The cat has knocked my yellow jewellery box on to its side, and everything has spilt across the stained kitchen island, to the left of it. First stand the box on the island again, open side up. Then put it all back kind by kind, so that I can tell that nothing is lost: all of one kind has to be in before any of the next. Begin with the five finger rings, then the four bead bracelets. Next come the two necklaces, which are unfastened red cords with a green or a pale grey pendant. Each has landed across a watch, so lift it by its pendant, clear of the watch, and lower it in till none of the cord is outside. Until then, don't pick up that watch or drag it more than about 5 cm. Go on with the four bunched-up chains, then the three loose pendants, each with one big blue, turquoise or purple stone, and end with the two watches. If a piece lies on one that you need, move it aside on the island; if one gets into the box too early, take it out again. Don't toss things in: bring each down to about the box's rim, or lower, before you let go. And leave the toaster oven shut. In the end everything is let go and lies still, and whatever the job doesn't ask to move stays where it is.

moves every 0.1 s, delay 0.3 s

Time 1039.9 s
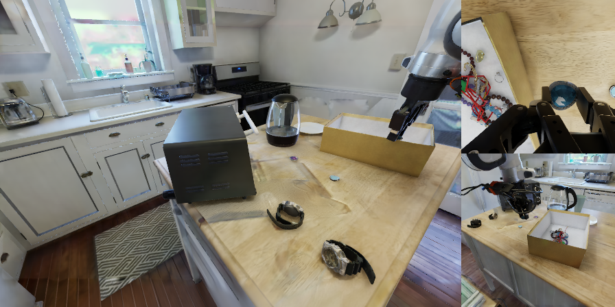C528 R621558380497599515415506448034e647435271

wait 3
R511499508
R523499518500500499490
R534499527
R530501523
R533504525499499499490
R533505527499499499490
R537505531
R528505525
R529507527498499500490
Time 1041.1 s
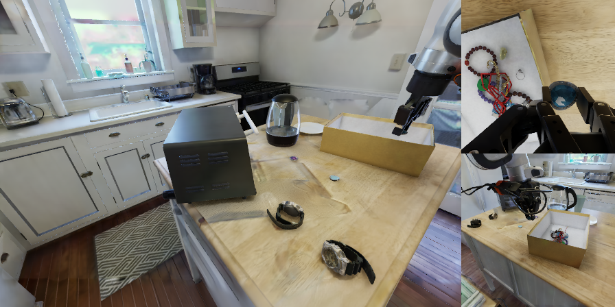C528 R630557387499599517414508450034e647435274

R531508529498499500490
R536509532498500500490
R536519532
R533530529
R528536526499499499490
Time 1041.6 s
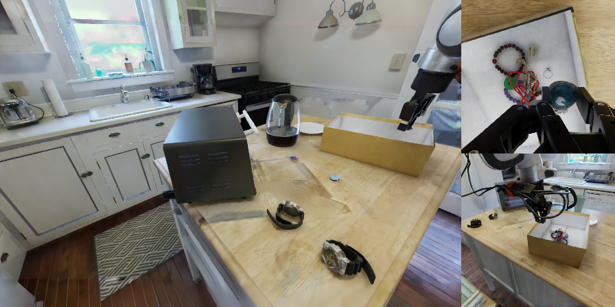C528 R641557395500599517413509451034e645436282

R520531522
R514530517
R509528513
R507526510
R506523509501499501490
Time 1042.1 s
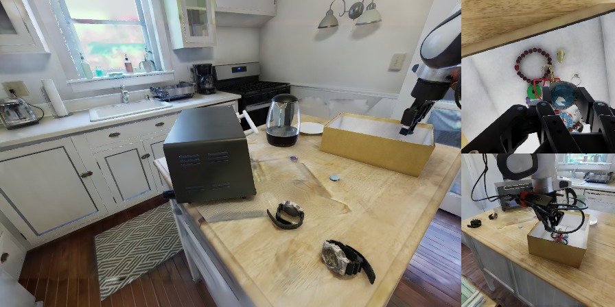C528 R650565402501599514413508452034e640439293

R505520508
R504517508
R504515508
R504514508
R505514507
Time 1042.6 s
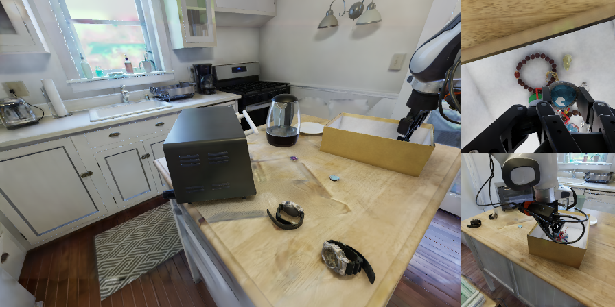C528 R651574403502599513413508452034e637442300

R505514507
R505511507501499500514
R504508507501499500514
R504506507502499501514
R504504507502499501507
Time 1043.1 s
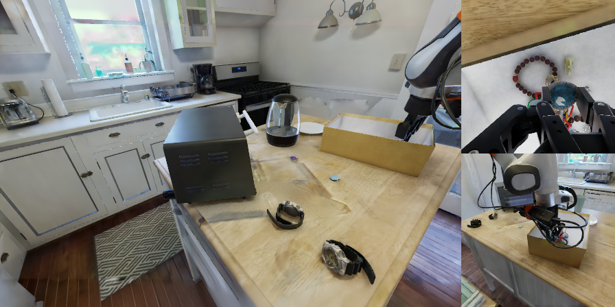C528 R651577404502599513413508452034e636443302

R504504506
R504504505
R503503503
R501502502
hold
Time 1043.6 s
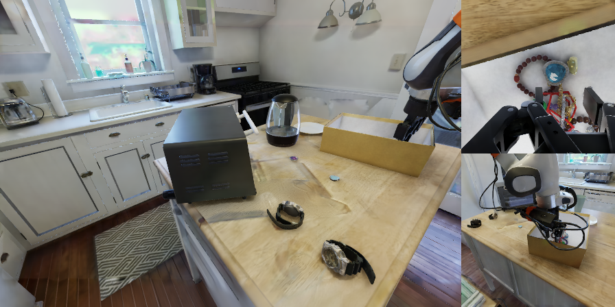C528 R652578405501599514413508451048e636443304

hold
hold
hold
hold
hold
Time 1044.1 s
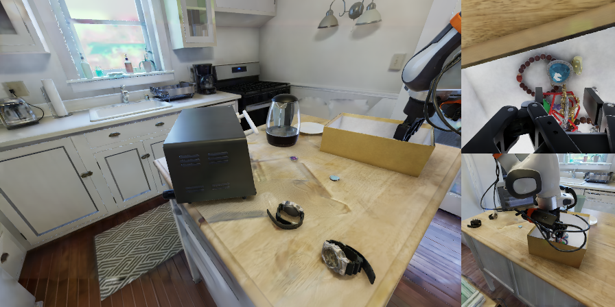C528 R653579405501599515413508451048e636444304

hold
R495475497
R490451496501500500500
R473438488501501501500
R458432478
R450450470499502502500
R450471466498502502500
R452489464498502502500
R465499469498502500500
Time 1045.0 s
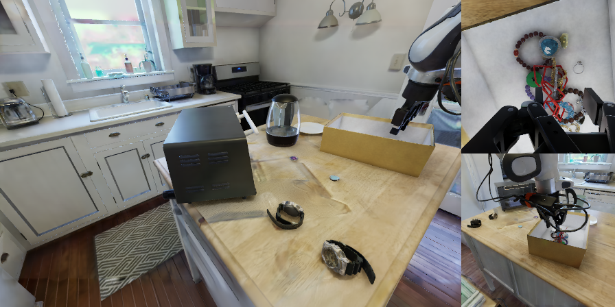C528 R643561406500598518414509450048e639439294

R466504471498503500500
R465505473498503500500
R460506473
R467505477
R466507478
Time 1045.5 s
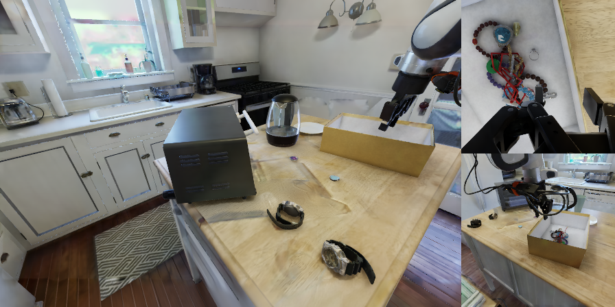C528 R628559399497599516413505451048e640437286

R466510478500502500500
R462513477
R469512479
R468514480500502501500
R467517480
